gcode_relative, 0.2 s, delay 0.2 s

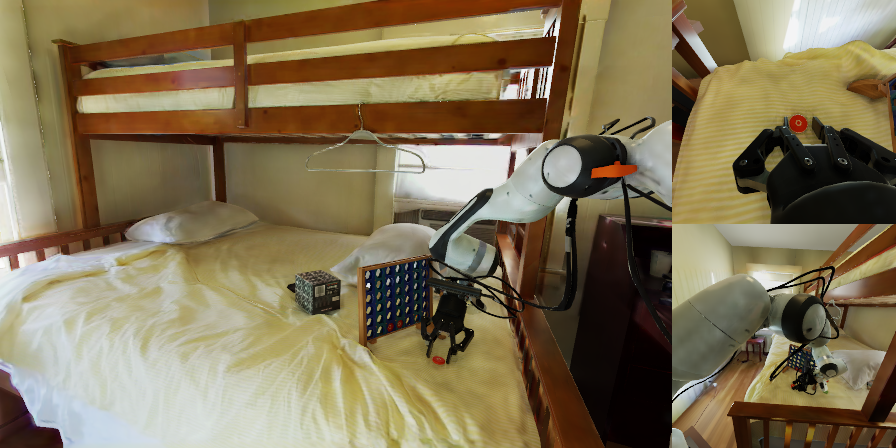R 527 -114 26, -19 75 -64, 97 25 0, 46. Camera 161 603 523, 71 -67 -20, -68 -73 2

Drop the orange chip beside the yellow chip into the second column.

G91 G1 X0.0 Y0.2 Z0.3 A0.0 B0.0 C0.0 S46.6
